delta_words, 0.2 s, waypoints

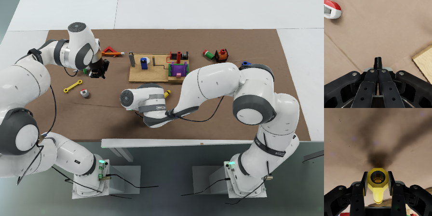R -59 1018 492, 29 90 33, -74 -1 67, 37. L -338 905 609, 1 100 1, 66 -1 75, 1. Camera 1049, -2 91 42, 100 2 0

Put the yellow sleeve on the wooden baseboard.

R left 1 down 9 away 1 tipaway 0 close 37 L right 0 tipaway 0 close 1
